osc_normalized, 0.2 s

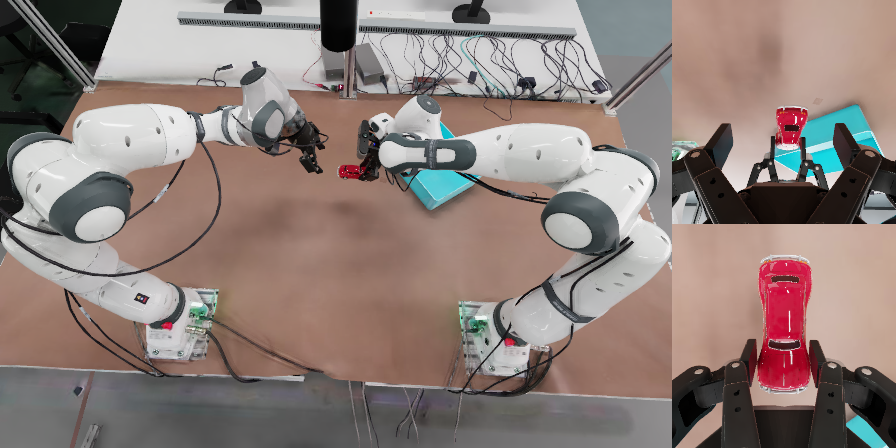R 454 -65 190, 1 38 -92, 100 -5 -1, 47. L 448 72 256, -2 -43 -90, 100 0 -2, 88. Camera -153 9 1127, 40 1 -92, 4 -100 1

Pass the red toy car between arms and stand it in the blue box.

[0.111, -0.304, 0.010, -0.001, -0.008, -0.145, 0.86, 0.001, 0.180, 0.093, 0.000, 0.000, 0.000, -1.00]
